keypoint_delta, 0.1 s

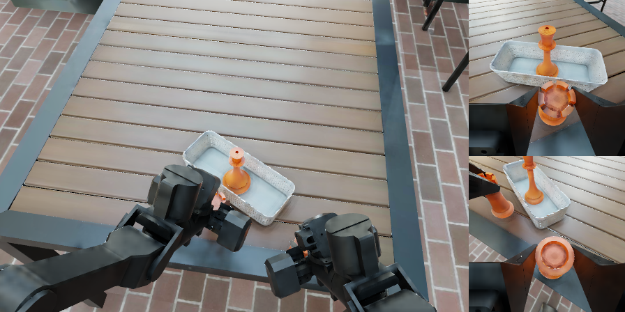R 124 626 234, -25 70 67, 93 0 36, 38. L -37 625 318, 38 64 67, 87 0 -50, 37. Camera 728, 0 83 55, 100 0 0

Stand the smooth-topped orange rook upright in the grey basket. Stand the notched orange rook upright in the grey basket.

R500484500511500504489500496 L500485500490498506510498494
